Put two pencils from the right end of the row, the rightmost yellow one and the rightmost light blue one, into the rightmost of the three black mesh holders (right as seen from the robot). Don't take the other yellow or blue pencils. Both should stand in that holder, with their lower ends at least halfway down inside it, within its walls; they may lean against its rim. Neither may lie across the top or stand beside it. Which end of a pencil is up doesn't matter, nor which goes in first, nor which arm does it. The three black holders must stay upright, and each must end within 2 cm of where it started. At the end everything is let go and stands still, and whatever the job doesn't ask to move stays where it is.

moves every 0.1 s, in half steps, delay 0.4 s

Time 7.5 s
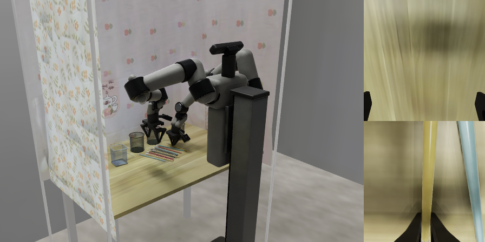C520 R488719733485598516429500430006e544605698 L465675652501600499565499424090e457588577

R515444510506502503495
R517420523512506505495
R516396535526512515495
R515382546540518524495
R519382558543520525495
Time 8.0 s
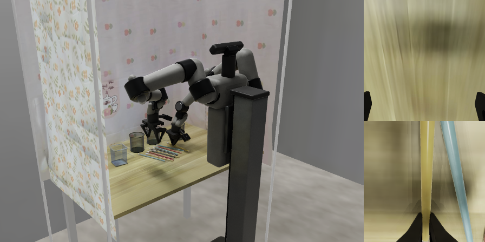C520 R489714730483597515430499429006e547599700 L465675652501600499565499424090e457588577

R515384567543520525495e566432506
R512394570541518526495e562454506
R513402575542518528495
R508412579544518527495
R508422579541518526495
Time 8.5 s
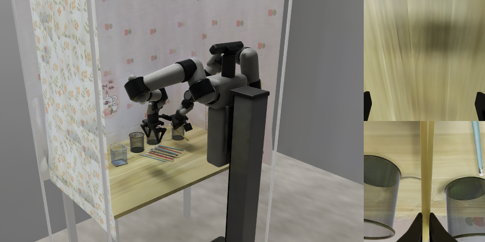C520 R491690737471586542422504437006e557580702 L465675652501600499565499424090e457588577

R505436577541518526495e514520513
R500446577541518526495e507538517
R498474569535518524495
R494484565537516523495
R486498525520506512495
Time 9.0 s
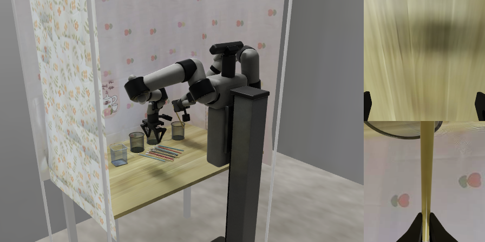C520 R491665758461551577412504453006e565576703 L465675652501600499565499424090e457588577

R495514496
R502508495
R502504499
R501504497
R502504499
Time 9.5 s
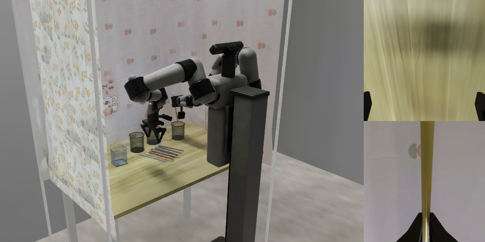C520 R490659771464525590407499463006e562585705 L465675652501600499565499424090e457588577

R501504497
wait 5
R502532499
R503562501
R504588498500502500495
R501588497
R497576495e496576502
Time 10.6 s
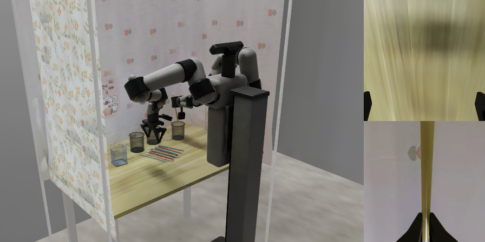C520 R490661771464526590407500463006e562588705 L465675652501600499565499424090e457588577

R497566495e503568501
R505550502
R509540504
R497526499
R491518496
